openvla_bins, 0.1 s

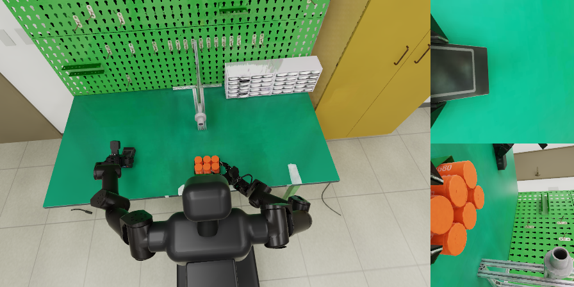R 7 145 1459, -72 -47 51, 68 -63 37, 69. L -567 89 1572, 6 -20 98, 100 3 -5, 70. Camera 1394, -3 -52 -85

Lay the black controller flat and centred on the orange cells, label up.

132 129 122 128 128 128 167 130 123 119 127 129 128 129
